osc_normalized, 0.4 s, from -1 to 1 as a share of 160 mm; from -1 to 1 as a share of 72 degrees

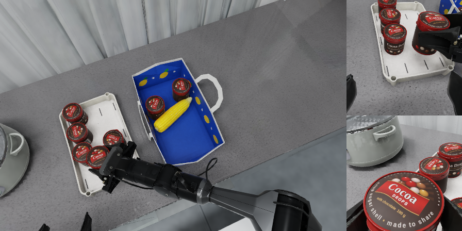R 393 124 141, 64 69 -34, 69 -71 -12, 64. L 253 225 205, 80 -24 -56, -24 -97 6, 91. Camera 162 -7 793, 39 -15 -91, -39 -92 -1

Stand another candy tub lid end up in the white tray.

[-0.009, 0.008, -0.013, -0.012, -0.020, 0.016, -0.07, -0.003, -0.003, 0.009, -0.004, -0.002, 0.000, -0.83]
